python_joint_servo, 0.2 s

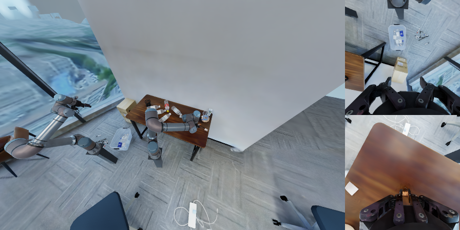R joints 18 -82 100 -108 -91 -80, 284 -877 30, 0 1 -100, -14 99 1, 18. L joints 72 -127 111 -101 -82 -16, 370 469 261, 48 0 -88, -2 100 -1, 87. Camera -422 -669 1125, 65 5 -76, 7 -100 0
right.servo_j([0.308, -1.425, 1.749, -1.883, -1.581, -1.396])
right.gripper.move(0.018)
left.servo_j([1.264, -2.210, 1.936, -1.771, -1.428, -0.285])
left.gripper.move(0.087)

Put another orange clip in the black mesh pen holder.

right.servo_j([0.353, -1.444, 1.615, -1.735, -1.581, -1.351])
right.gripper.move(0.000)
